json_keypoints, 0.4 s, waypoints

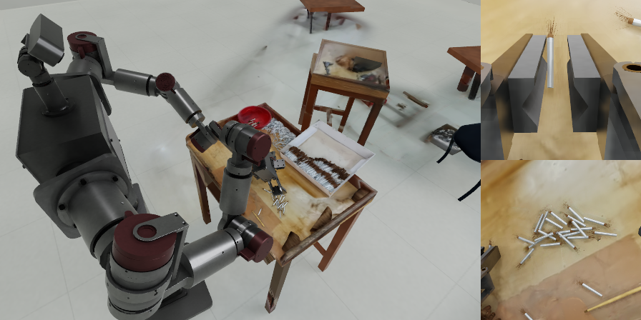R 486 -205 200, 54 3 -84, -34 -91 -25, 82. L 526 -43 22, 51 -19 -84, -35 -94 0, 12. Camera 96 -659 917, 31 61 -73, 89 -45 0
{"right": {"points": [421.2, -208.1, 301.0, 503.3, -158.5, 212.8, 468.6, -250.5, 187.3]}, "left": {"points": [464.3, -19.7, 122.1, 520.2, -57.5, 21.6, 531.0, -28.0, 21.5]}}

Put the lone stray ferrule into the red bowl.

{"right": {"points": [420.5, -206.3, 300.4, 502.4, -156.1, 212.1, 467.5, -249.1, 186.5]}, "left": {"points": [465.3, -19.7, 119.2, 521.5, -57.0, 18.8, 532.2, -27.9, 18.7]}}
